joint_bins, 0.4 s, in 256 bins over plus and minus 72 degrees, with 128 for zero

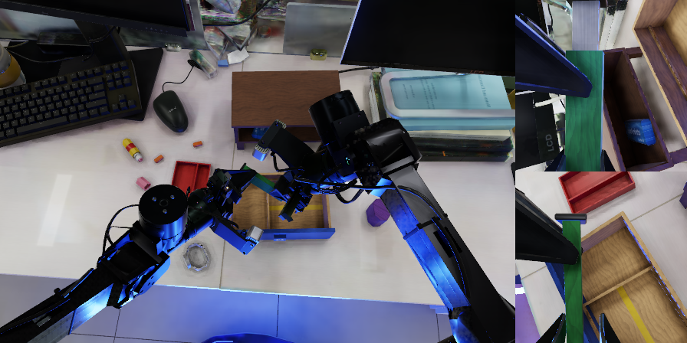R joints 29 114 114 -70 -29 -29, 360 -25 162, 0 56 -83, 87 -40 -27, 24. L joints -32 87 46 24 11 100, 373 30 169, 68 -67 -30, -15 27 -95, 22. Camera 145 -5 769, 37 3 -93, 7 -100 0

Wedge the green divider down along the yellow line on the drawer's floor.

128 128 128 127 127 129 0 128 128 128 128 128 128 0
